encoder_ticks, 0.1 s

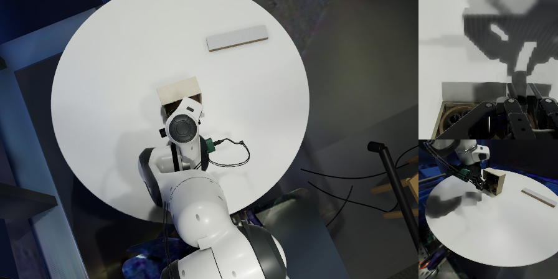R joints 15 11 -16 -140 14 167 -10, 567 -26 38, 32 -2 -95, 4 100 -1, 18. Camera 203 19 1212, 23 -10 -97, -38 -92 0
2221,2174,1869,457,2206,3951,1939,18

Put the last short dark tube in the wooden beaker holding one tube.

2218,2186,1872,481,2210,3939,1937,0
